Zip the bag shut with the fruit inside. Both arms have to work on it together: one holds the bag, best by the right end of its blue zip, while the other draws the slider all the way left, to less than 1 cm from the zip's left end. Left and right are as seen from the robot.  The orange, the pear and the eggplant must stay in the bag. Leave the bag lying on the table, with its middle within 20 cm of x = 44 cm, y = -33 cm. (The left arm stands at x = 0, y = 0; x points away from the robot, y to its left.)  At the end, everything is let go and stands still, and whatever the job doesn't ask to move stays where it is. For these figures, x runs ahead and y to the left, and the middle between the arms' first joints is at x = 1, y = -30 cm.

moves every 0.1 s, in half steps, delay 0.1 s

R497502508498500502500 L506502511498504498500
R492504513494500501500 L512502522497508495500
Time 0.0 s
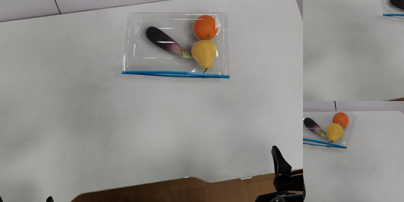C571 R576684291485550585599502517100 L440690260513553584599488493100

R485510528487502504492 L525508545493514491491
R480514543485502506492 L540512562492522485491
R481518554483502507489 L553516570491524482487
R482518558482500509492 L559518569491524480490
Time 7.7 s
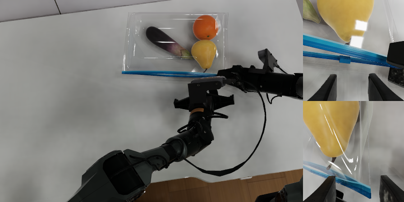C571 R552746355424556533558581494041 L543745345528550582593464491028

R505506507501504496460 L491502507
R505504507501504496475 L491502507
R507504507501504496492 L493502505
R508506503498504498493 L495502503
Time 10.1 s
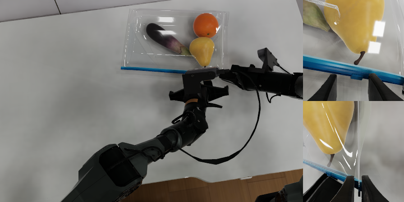C571 R552746356425557534559580496007 L540746351527551581593464492028

hold
hold
L502500500502502500471
L500500500502502500471
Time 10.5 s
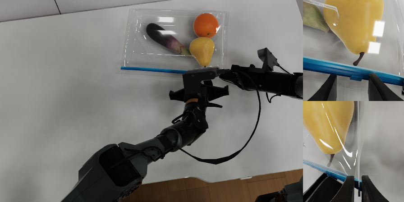C571 R552746356425557534559580496007 L540746351528551582593464491016

L500502500500502500484
L498502500500502500484
L498502498500500502484
hold
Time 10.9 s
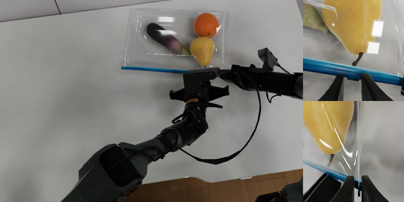C571 R552746356425557534559580495007 L540746351528550582593464490016

hold
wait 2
L486502500
L475504502
L451506504
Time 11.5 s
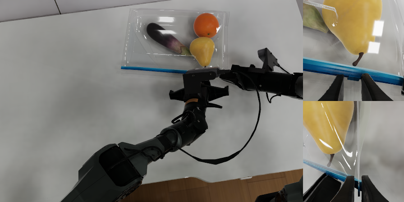C571 R552746355425557534559580495007 L539746351528551581593464490016

L430508506
L414510508
R504498503 L405510510
R504498503 L417510510
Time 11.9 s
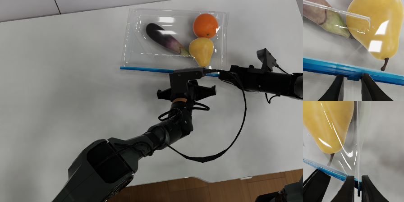C571 R552746355425557534559581495007 L528746352529551581593464490016

R504498503 L417508510
R504498503 L411508511
R504498503 L413508510
R504498503 L409506511
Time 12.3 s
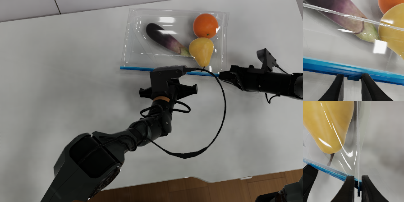C571 R552746355425557534559581495007 L518746353529551581593464489016

R504498503 L405506510
R504500503 L413506510
L413506510
L409506511
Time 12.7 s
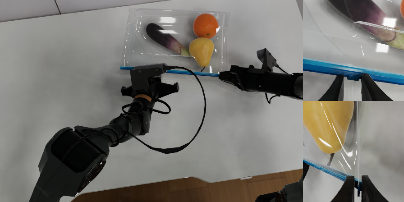C571 R552746355425557534559581495007 L505746354529551581593464489016

L425506510
L430506508500496498514
L432508507500496498512
L438508506500496498508
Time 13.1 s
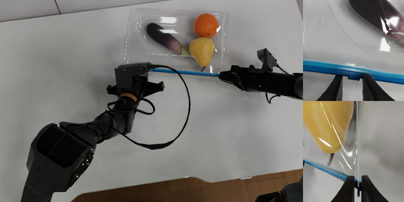C571 R552746355425557534559581495007 L494746355530551580593465488027

L444506507
L448506507
L452506506498494498500
L461504505498494498500
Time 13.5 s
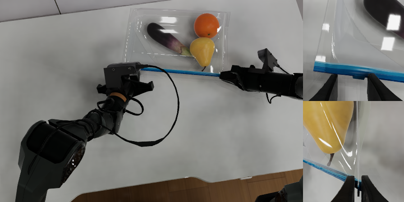C571 R552746355425557534559580495007 L488747355530551581593465487027

L465504504498494498500
L467504505
L467504503
L471504503
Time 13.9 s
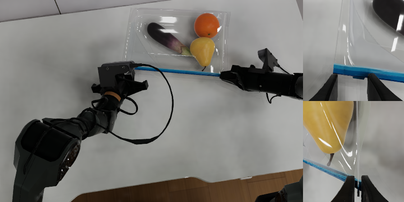C571 R553746355425557534559580495007 L485747356530551580593465488027

L473504504
L473504502
L477502502
L482502501
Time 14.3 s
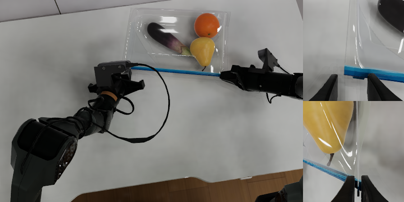C571 R553746355425557534559580495007 L483747356530551580593465488027

L486504502
L487504502
L487504502
L488504500
L488502500
L490504500
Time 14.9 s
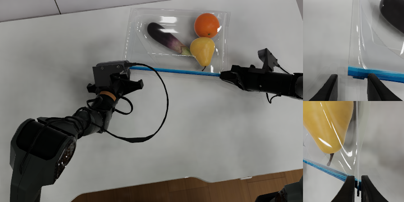C571 R552746355425557534559580495007 L482747356530551581593464489027

L492502501
L492502501
L492502501
L494502501
L494502501
L496502501
L496502501
L496502501
L496502501
L497498495500500500523
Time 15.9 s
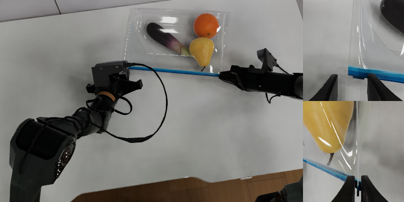C571 R552746355425557534559580495006 L482747356529551581593464489027

L498496489500500500523
R502498500500500500534 L504482478500500500511
R502498500500500500535 L512468467
R509488493500500500524 L513450460
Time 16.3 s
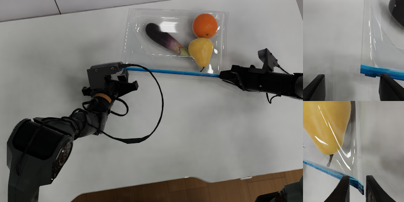C571 R554747356427558535560580492034 L477747353526553581593463495049

R511476486502496502506 L519432459506508501500
R522456477502494502511 L524424464508510501500
R530436469504492503511 L528422466506512501500
R519424469503492505505 L535430473506512501500
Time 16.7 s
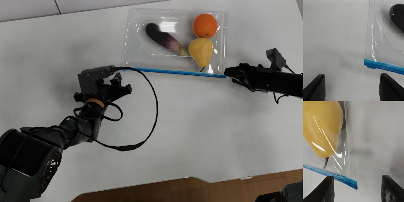C571 R560743355428559537560579491049 L473738348524553582593463497049

R507420471501490504500 L538438480506512503500
R492444476501490504500 L539458488506512503500
R485468479501492504500 L538472490504512503500
R482482485501492504500 L538482492504514501500
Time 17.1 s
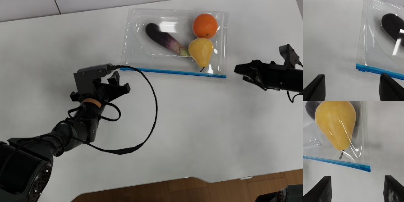C571 R563734353428559536560579492049 L473732346524552582593463497049

R484486487501492504500 L540484493504514501500
R484486487501492504500 L539482495504512501500
R484486487501492504500 L537482496506512501500
R486490489501494504500 L533484497506510501500
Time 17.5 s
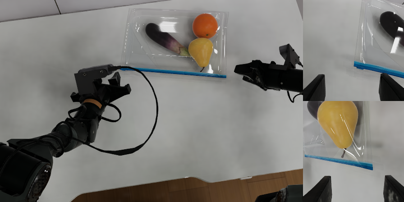C571 R562733352427558536560580493049 L475732345525553581593463495049

R489494492 L522486500504508501500
R493498495 L514488502504504501500
R496498499 L507492505
L503496505
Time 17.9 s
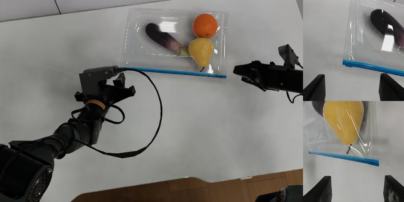C571 R562733352426557535559581493049 L478731345528552581593463491049

L501498504
hold
hold
hold
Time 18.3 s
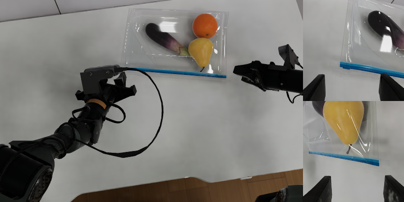C571 R562733352426557535559581493049 L478730345528551581593464491049

hold
hold
hold
hold
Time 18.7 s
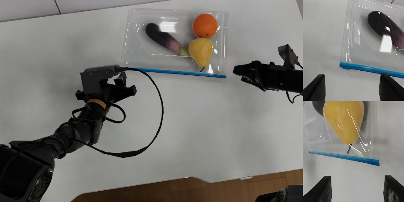C571 R561733352426557535559581493049 L478730345528551581593464491049

hold
hold
hold
hold
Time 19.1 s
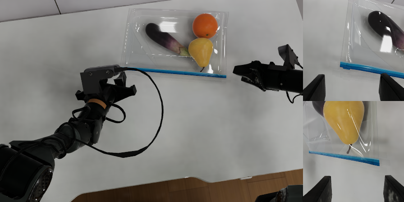C571 R561733352426557535559581493049 L478730345528551581593464491049

hold
hold
hold
hold
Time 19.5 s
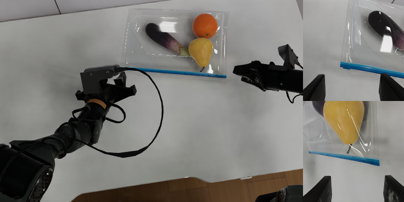C571 R561733352426557535559581493049 L478730345528551581593464491049

done
